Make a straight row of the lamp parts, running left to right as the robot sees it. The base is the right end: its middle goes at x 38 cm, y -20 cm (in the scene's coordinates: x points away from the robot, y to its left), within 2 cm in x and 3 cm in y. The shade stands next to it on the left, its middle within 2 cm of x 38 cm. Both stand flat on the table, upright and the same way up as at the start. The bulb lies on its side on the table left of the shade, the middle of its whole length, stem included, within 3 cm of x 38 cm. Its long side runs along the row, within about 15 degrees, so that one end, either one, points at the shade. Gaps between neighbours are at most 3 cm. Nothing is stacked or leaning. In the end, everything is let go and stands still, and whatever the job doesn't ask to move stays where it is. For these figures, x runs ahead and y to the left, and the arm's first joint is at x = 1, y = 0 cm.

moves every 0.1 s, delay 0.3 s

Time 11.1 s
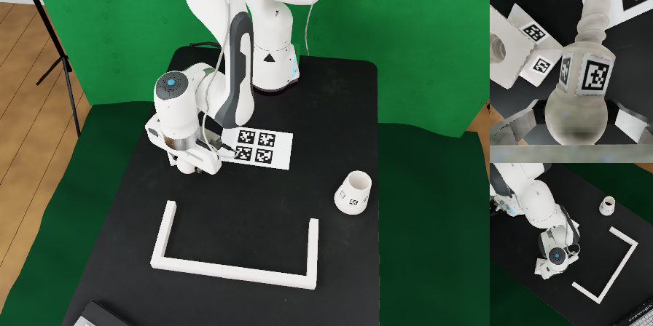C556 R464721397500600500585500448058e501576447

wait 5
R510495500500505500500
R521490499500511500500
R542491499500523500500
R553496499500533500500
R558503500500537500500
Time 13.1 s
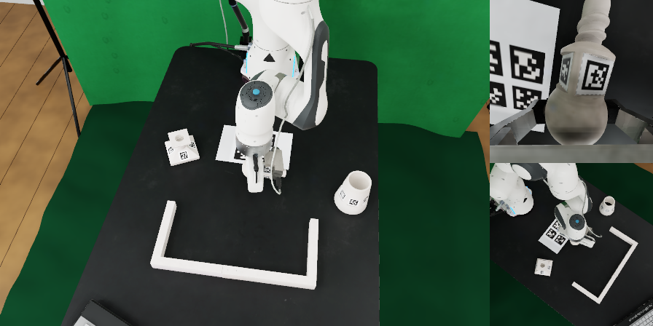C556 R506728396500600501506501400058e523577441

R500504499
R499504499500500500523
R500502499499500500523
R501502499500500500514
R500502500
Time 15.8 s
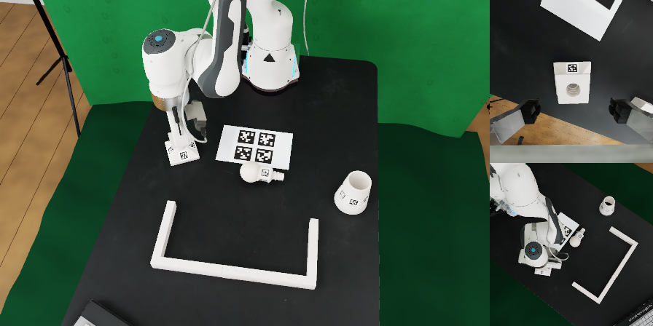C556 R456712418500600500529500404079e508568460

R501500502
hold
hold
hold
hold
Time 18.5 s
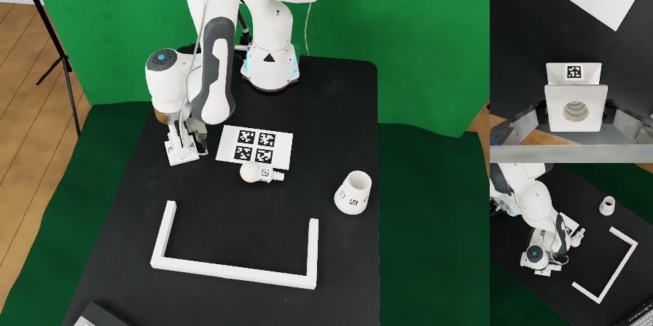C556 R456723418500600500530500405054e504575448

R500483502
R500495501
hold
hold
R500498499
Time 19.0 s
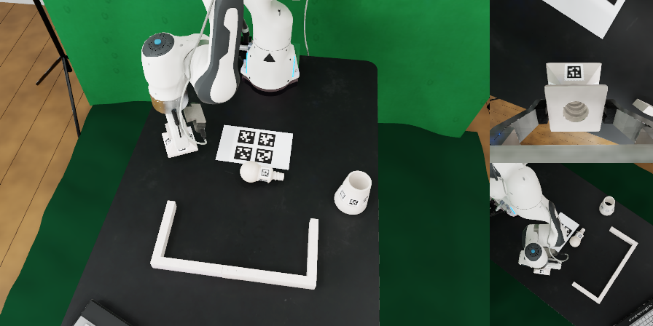C556 R456714419500600500531500405054e507570457

R500498500
R500498500
hold
hold
hold
hold
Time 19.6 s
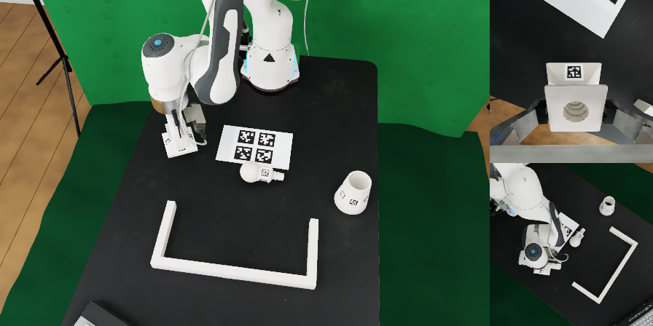C556 R456713418500600500531500405054e508570456

R503495491501506500500
R505490482501512500500
R511496466500521500500
R512507459500529500500
R509521467501523500500
R506527477501515500500
R500523493500507499500
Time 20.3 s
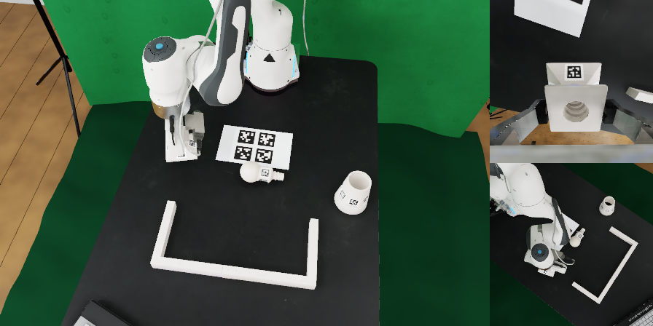C556 R459712407500600499500499400054e510571454

R499518497
R500511498
R500507498
R500504498
R500504499
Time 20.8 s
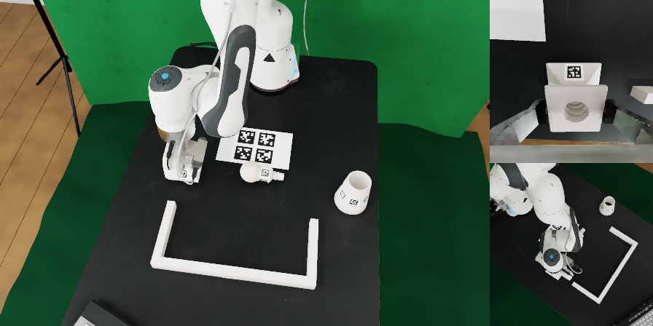C556 R461722402500600501488501401054e511578441

R500504500500500500527
R500503499500500501527
R501502498500500500517
R501502499
R501502499
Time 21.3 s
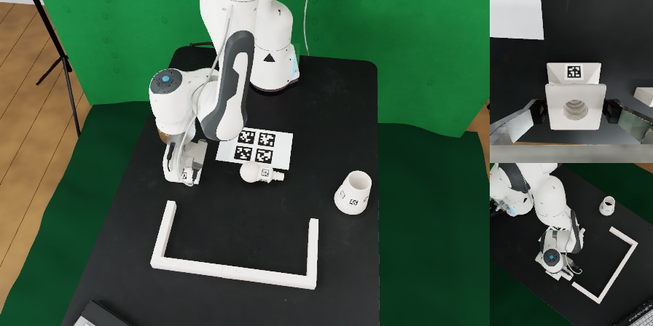C556 R461723402500600500488500401078e511579439

hold
hold
hold
hold
hold
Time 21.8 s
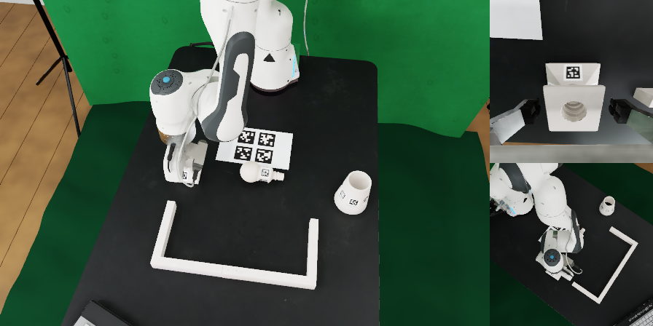C556 R461723402500600500488500401079e511578442

R500487500
R501474500
R517458498500497500500
R531454497500495500500
R549463493501495500500
R554473492501494500500
R558483490501493501500
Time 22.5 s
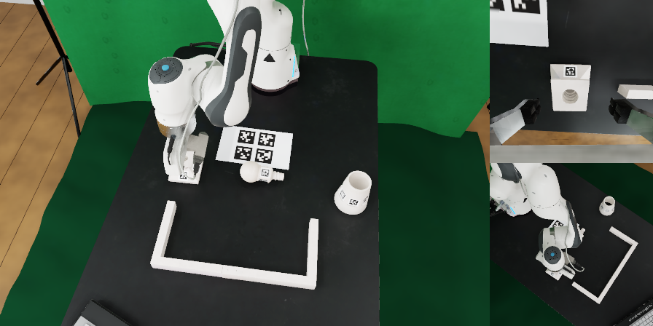C556 R466709399500600500492500400079e513572451

R559488490500493501500
R560493490500492500500
R560495488500492500500
R561498488500492500500
R561499488500491500500
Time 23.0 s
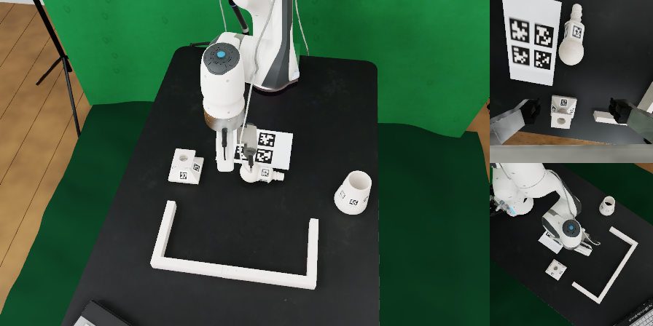C556 R497700393500600500506500400079e514565469

R560500488501491500500
R560501487501492501500
R561500486500492501500
R560501487500492500500
R560501487500493500500
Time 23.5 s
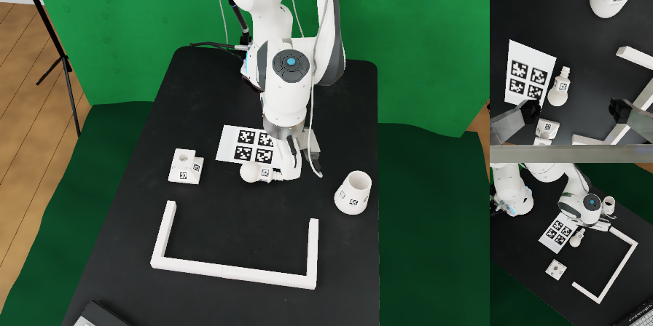C556 R529699387500600500523500403079e522565466

R560501487501494500500
R556503488501495500500
R550504489500496500500
R534508491500497500500
R524512495
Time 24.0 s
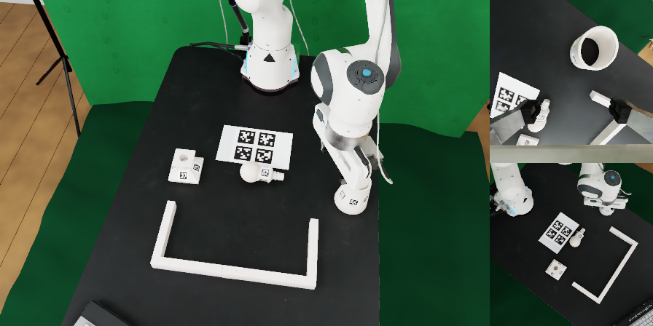C556 R561700380500600501536500407079e535568460

R509508497
R503502498
R499498500
hold
hold
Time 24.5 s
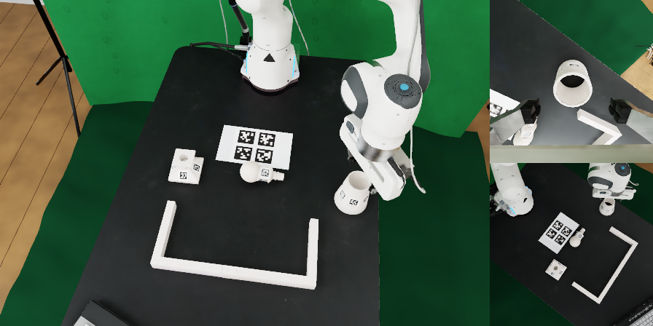C556 R572703377500600501539501408079e543572456

hold
hold
hold
hold
R500511501
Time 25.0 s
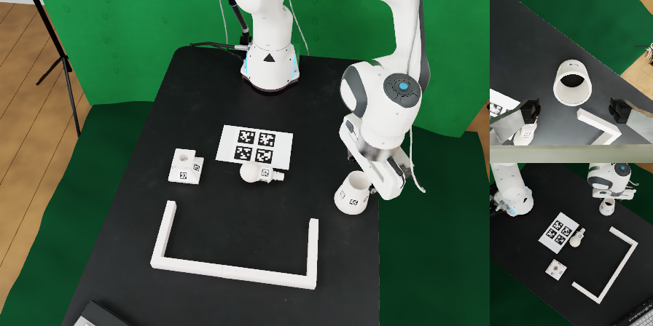C556 R572704378500600501539501408079e544573454

R501523502
R501531501
R501529499
R501519498
R501515498
R501509499499500500495
R501506499499500500495
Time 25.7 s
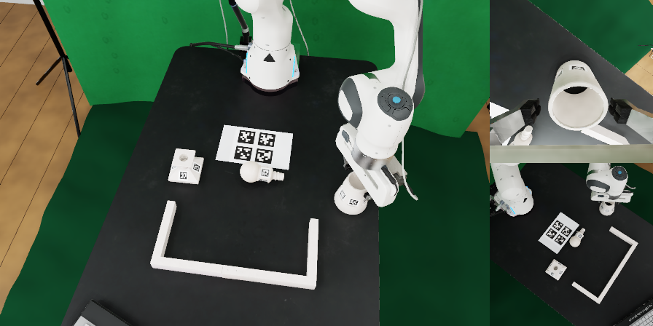C556 R572716379500600501539501408079e548577450

R501502499500500500490
R501502499500500500490
R500502499500500500490
R500502499500500500490
R500502499500500500490
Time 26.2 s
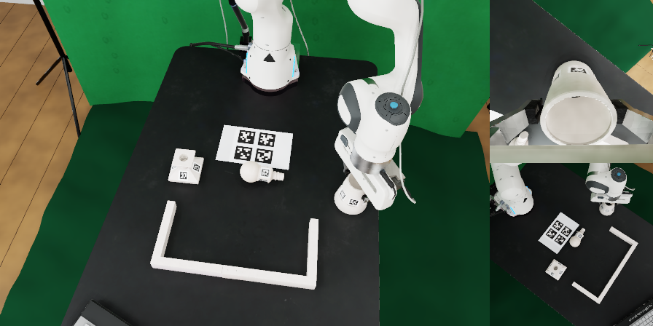C556 R572717378500600500539500408067e549579448

R500502499500500500495
R500502499500500500495
R500502499500500500495
R500502500500500500505
hold
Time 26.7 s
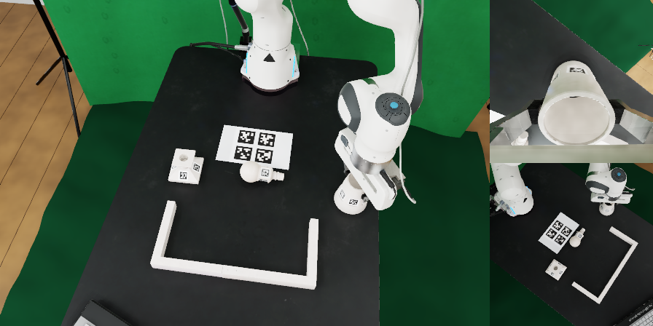C556 R572717378500600500539500408067e549578449

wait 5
R500492500
R500481500
R500471501
R500469503
R499483503
R499495502
hold
hold
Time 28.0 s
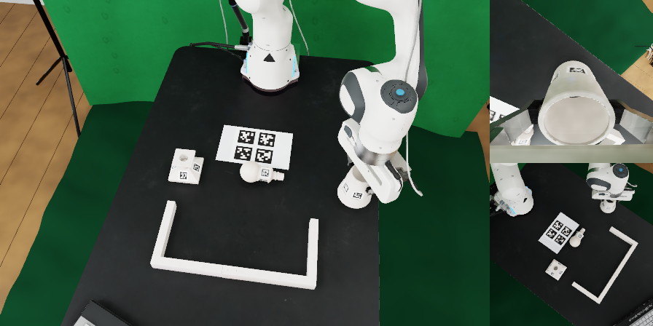C556 R572707378500600500539500408067e545574453

hold
hold
hold
hold
hold
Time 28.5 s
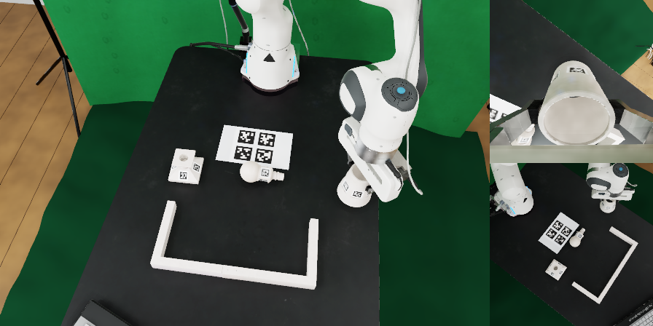C556 R572707378500600500539500408067e544573455

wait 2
R497486500
R494473501
R478471506
R463481510
R445495513
R438498513
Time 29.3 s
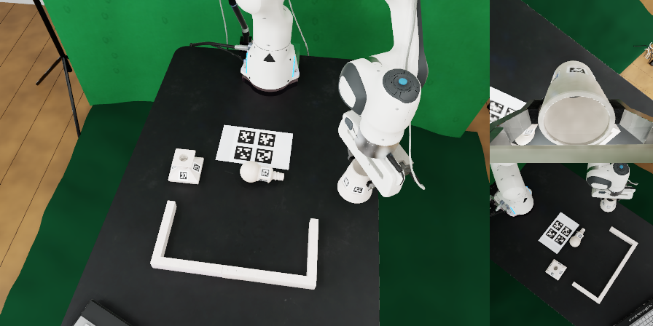C556 R569698379500600500539500408067e538570459

R434500515
R435500514
R437500514
R436499514
R435499514
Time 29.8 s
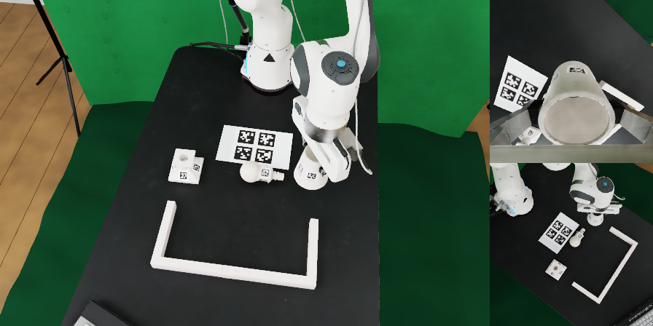C556 R537697387500600500539500408067e523565467

R435499514
R435500514
R436500514
R447500511
R458500508
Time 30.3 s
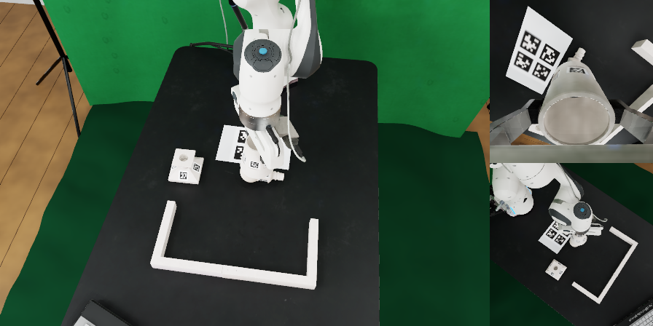C556 R499697395500600500539500408067e512564474

R481515502
R493531499
R501533496
R501523496
R499513497
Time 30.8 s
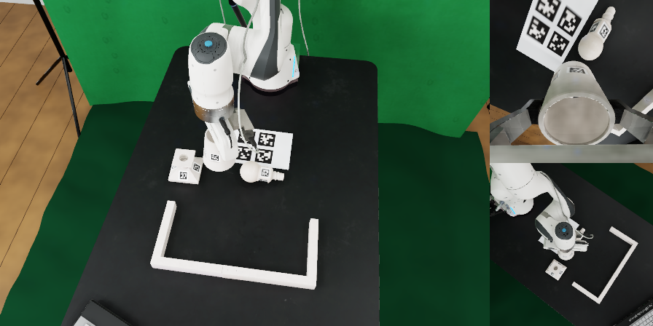C556 R485705399500600500539500408067e512565470

R497515499
R498519499
R500519497
R499513498
R498507498
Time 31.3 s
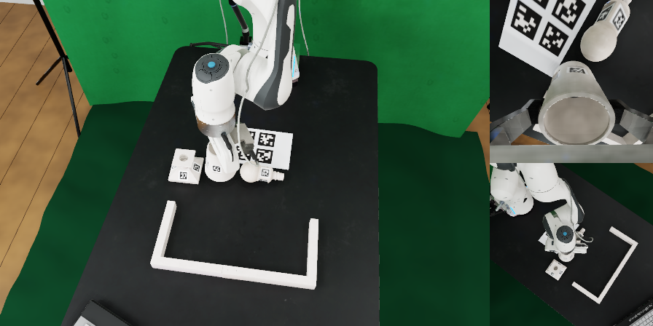C556 R485714399500600500539500408067e518569455

R499503499
R499503499
R499503499500499500514
R499502499500499500514
R499501499500500500509
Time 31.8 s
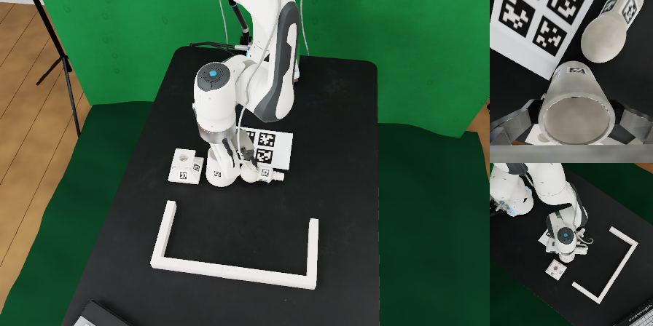C556 R485716398500600500539500408067e519572450

R499501500
R499501499
hold
hold
R500489500
R500478500
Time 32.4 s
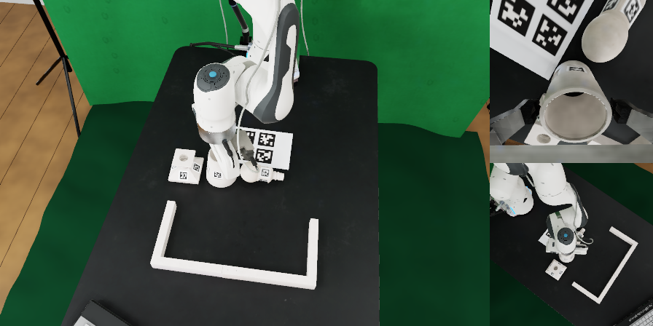C556 R485717398500600500540500408079e519571451

R502473501
R501477503
R499482502
R501481501
R501479501
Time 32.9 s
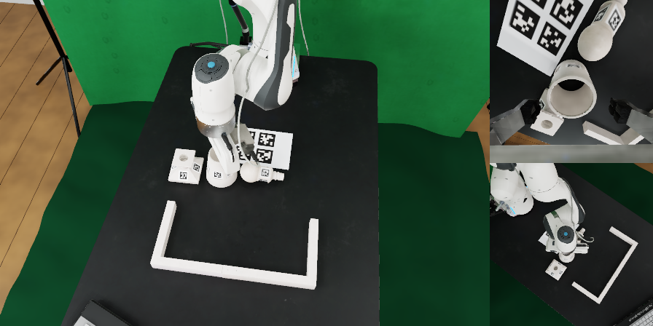C556 R485708398500600500540500408079e516567460

R501478502
R500487502
R500496502
R500503501
hold
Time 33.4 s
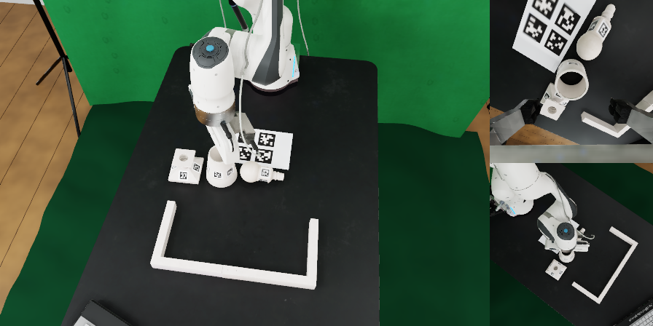C556 R485698398500600500540500408079e510564472

hold
hold
hold
hold
hold
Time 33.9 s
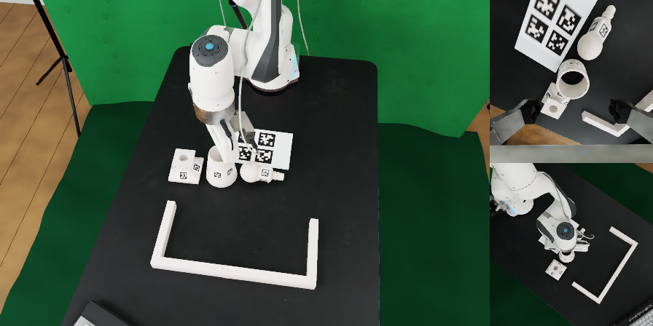C556 R485699398500600500540500408079e510564473

hold
hold
hold
hold
hold
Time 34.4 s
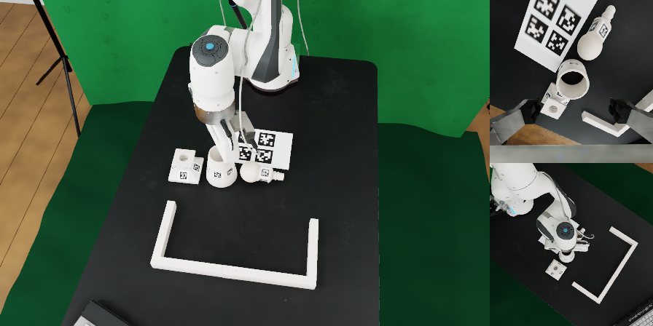C556 R485699398500600500540500408079e510564473

hold
hold
hold
hold
hold
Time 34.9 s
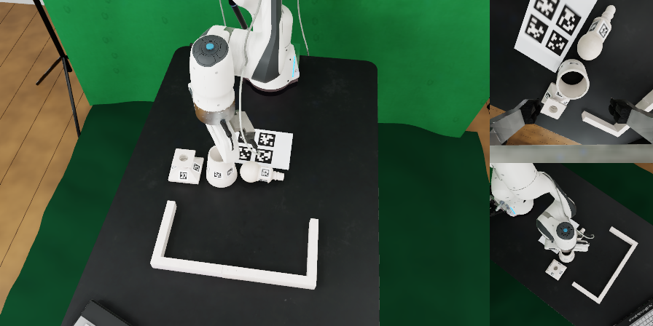C556 R485699398500600500540500408079e510564473

done
